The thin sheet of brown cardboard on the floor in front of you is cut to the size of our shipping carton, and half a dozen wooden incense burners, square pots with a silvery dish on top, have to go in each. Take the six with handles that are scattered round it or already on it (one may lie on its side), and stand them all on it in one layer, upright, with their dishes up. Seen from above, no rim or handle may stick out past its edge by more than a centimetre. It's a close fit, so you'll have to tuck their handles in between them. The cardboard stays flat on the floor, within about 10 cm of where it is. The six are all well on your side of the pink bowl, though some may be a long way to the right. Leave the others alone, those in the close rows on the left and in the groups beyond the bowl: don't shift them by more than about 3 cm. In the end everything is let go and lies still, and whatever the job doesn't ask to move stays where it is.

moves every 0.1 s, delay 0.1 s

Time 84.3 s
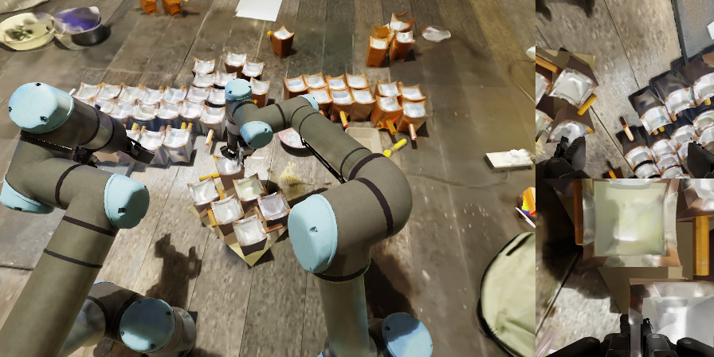C557 R478722409494600496407493465010 L421652371504587549416477549087

R499512497500498500490
R498513497
R498517497500498500490
R499512498
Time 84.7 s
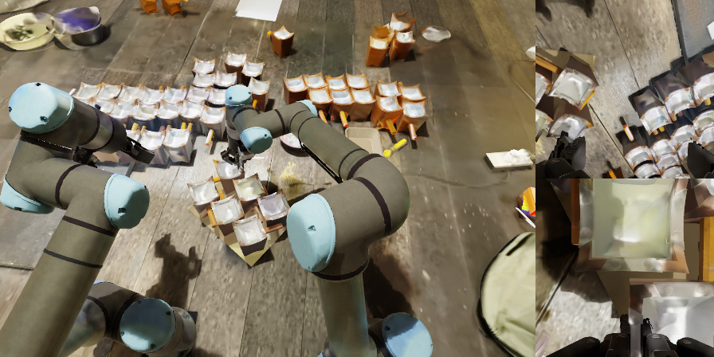C557 R478726408494600496407493463010 L421652371504587549416477549087

R500508499
R500504499
R500503500
R500502499500499500514
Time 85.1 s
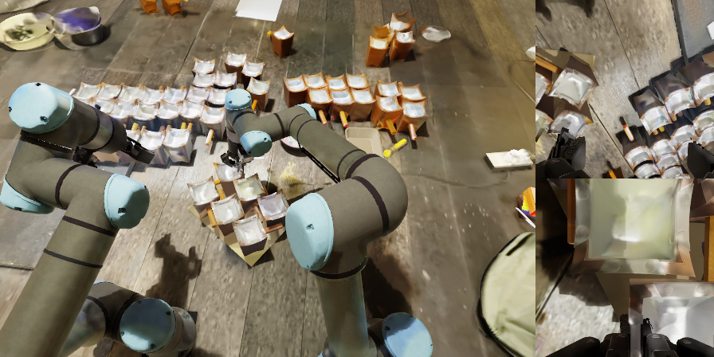C557 R478728408494600496407493463010 L421652371504587549416477549087

R500502500500499500514
R500502499500500500514
hold
R500476500
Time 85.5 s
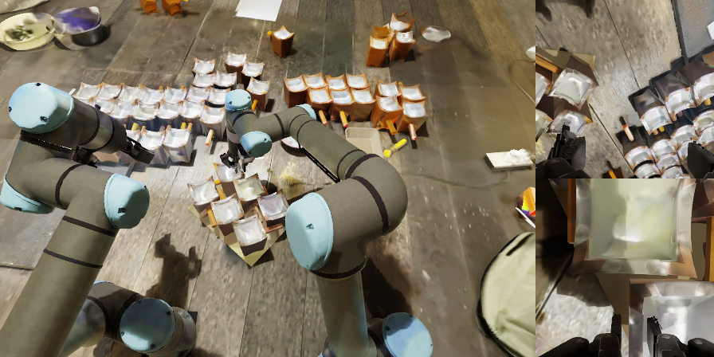C557 R478729408494600496407493463024 L421652371504587549416477549087

R500451500
R514436495501499500540
R528442489501500500540
R525465491500500500540
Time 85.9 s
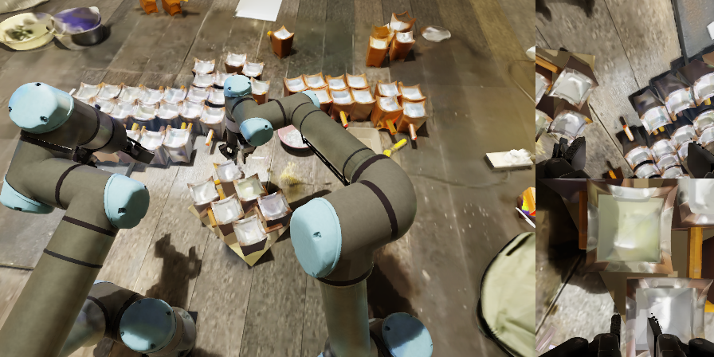C557 R482711406494600497408493462039 L421652371504587549416477549087

R511485496500500500540
R500500500500500500536
R500500500500500500522
R500499500500500500509
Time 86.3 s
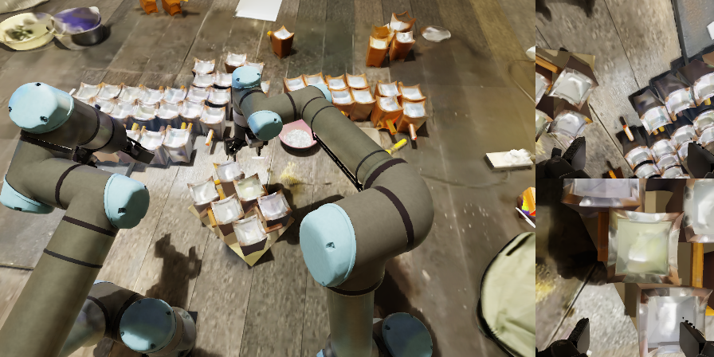C557 R485707405494600497408493463088 L421652371504587549416477549087

hold
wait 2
R506497501
R523488505501502501500
R548474510502504503500
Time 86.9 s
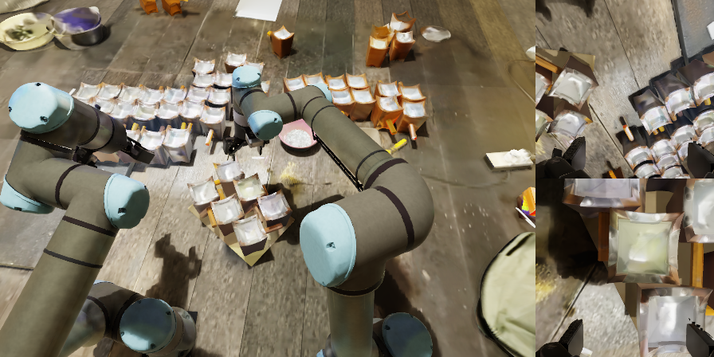C557 R487706406494600497408493463088 L421652371504587549416477549087

R573461511504506505500
R594451508505507506500
R610445501507509506500
R620441491508510505500
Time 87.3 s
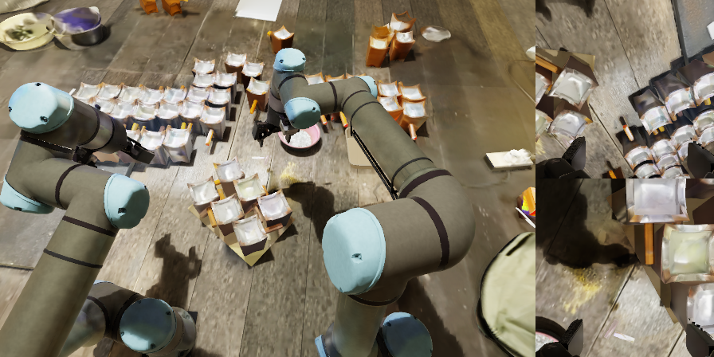C557 R518690410487599503405488470088 L421652371504587549416477549087

R624442478510511504500
R623445464511511503500
R616450452513512502500
R604456443513512501500
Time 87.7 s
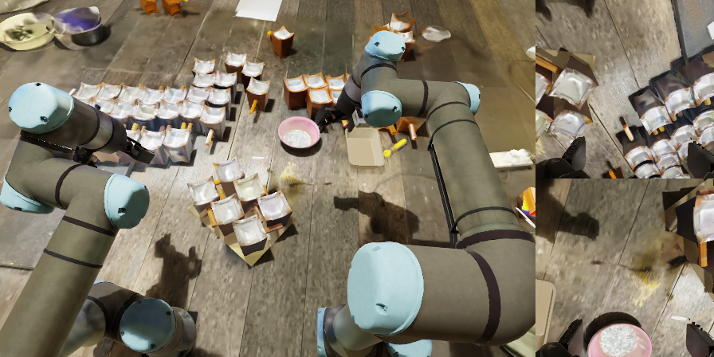C557 R563670401483597519403487482088 L421652371504587549416477549087

R590464437513512499500
R575472436512511497500
R560479438511510495500
R547485444510509495500
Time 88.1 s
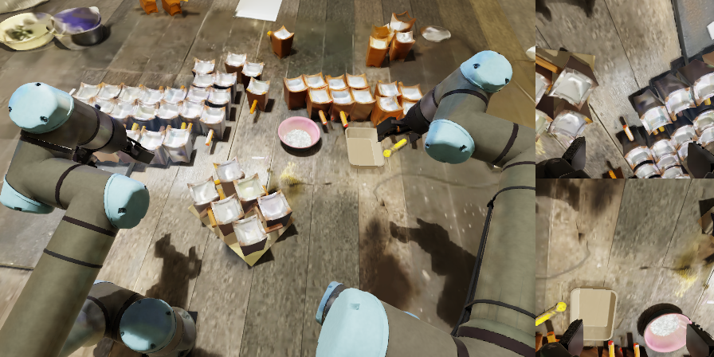C557 R593658379490593536401491494088 L421652371504587549416477549087

R535491452508508495500
R526495462507507495500
R517498472505506495500
R510500483503504497500
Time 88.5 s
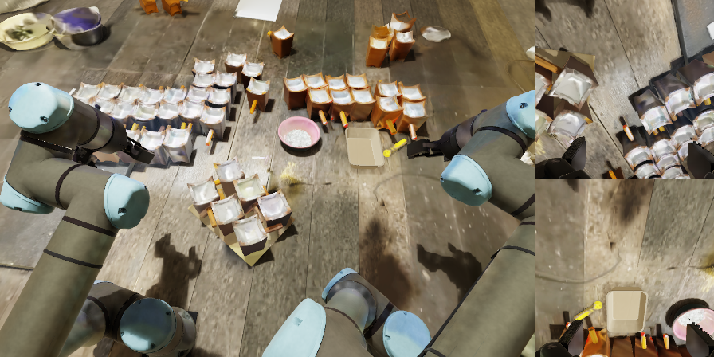C557 R604656365499589545400497503088 L421652371504587549416477549087

R504500493
hold
hold
hold
